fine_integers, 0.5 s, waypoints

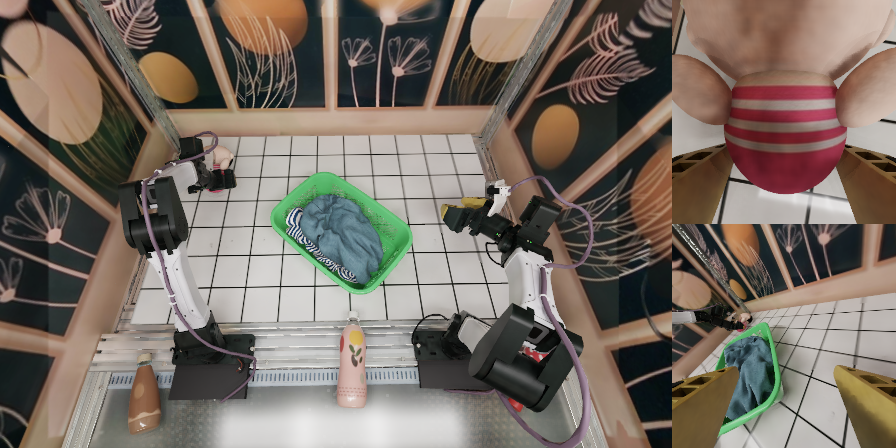R 301 -309 215, 75 60 -26, 47 -77 -43, 92. L 519 394 31, 48 8 -87, 17 -99 0, 92. Camera -111 -2 849, 50 -1 -87, -2 -100 0
30104,-30937,21475,-20711,-2278,-13406,9240,51900,39401,3131,-29881,-2532,-7735,9237

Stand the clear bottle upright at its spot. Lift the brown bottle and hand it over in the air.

24346,-37379,18686,-19505,8381,-9343,9300,42546,39145,8354,-30796,-7131,-5011,9288
